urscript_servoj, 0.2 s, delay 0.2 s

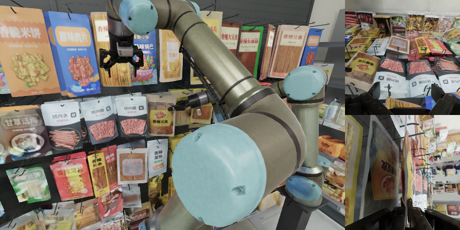R joints 112 -77 108 -185 -48 -17, 488 222 1007, 36 88 -32, -92 38 0, 5. L joints 103 -117 80 -83 -96 10, 307 485 1229, 51 1 -86, -2 100 0, 88. Camera -380 558 1317, 87 -35 -35, -38 -93 0
servoj([1.9514, -1.3460, 1.8884, -3.2348, -0.8317, -0.3049]) # right
rq_move(241) # right
servoj([1.7899, -2.0469, 1.3930, -1.4539, -1.6786, 0.1818]) # left
rq_move(0) # left

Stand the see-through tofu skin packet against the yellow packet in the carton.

servoj([1.9602, -1.3695, 1.9093, -3.2384, -0.8391, -0.2992]) # right
rq_move(255) # right
